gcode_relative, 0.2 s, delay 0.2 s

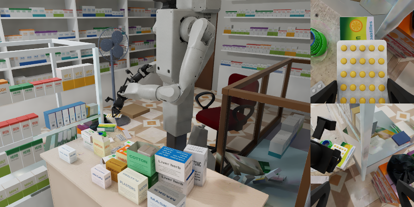R 266 -316 287, 78 -16 -61, -21 -98 0, 89. L 417 -232 122, 33 -27 -90, -61 -79 1, 64. Base. Head 0 66. Camera 1077 1319 813, -52 -78 -34, -83 55 0

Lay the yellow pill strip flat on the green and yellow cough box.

T2 G91 G1 X2.4 Y1.2 Z-6.7 A0.2 B0.3 C0.1 S57.9
